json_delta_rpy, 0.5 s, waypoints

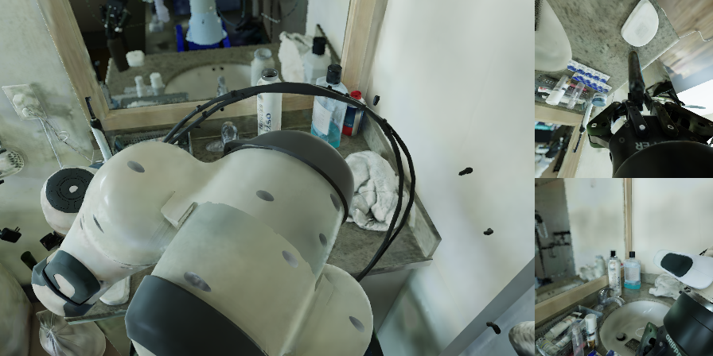R 325 356 160, 42 35 -84, -65 76 -1, 31. Camera -218 20 867, 67 -10 -74, -15 -99 0

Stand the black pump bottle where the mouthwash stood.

{"arm": {"position": {"x": 6.7, "y": 6.4, "z": -13.6}, "rotation": {"roll": 1.4, "pitch": -1.1, "yaw": -0.3}, "grip": 0.00}}
